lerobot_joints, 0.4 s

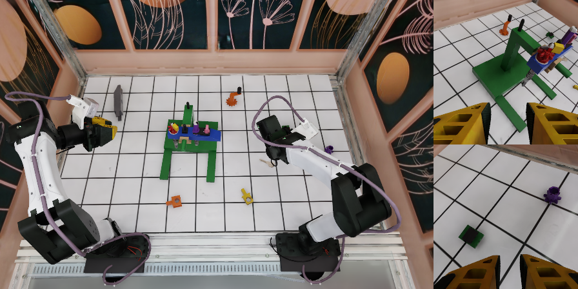R joints 26 85 49 -32 50 73, 325 -293 129, 55 -59 -60, -80 -58 -17, 17. L joints 28 74 72 -70 60 53, 281 290 283, 54 -70 -47, -68 -69 25, 29. Camera -167 -5 967, 49 -1 -87, -1 -100 1
{"right_j1.pos": 25.9, "right_j2.pos": 84.6, "right_j3.pos": 49.1, "right_j4.pos": -31.7, "right_j5.pos": 49.6, "right_j6.pos": 73.0, "right_grip.pos": 19, "left_j1.pos": 28.0, "left_j2.pos": 73.8, "left_j3.pos": 71.5, "left_j4.pos": -69.7, "left_j5.pos": 60.4, "left_j6.pos": 53.1, "left_grip.pos": 31}

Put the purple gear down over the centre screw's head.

{"right_j1.pos": 13.7, "right_j2.pos": 92.9, "right_j3.pos": 52.5, "right_j4.pos": -31.1, "right_j5.pos": 45.6, "right_j6.pos": 70.4, "right_grip.pos": 18, "left_j1.pos": 28.0, "left_j2.pos": 73.8, "left_j3.pos": 71.5, "left_j4.pos": -69.7, "left_j5.pos": 60.4, "left_j6.pos": 53.1, "left_grip.pos": 31}
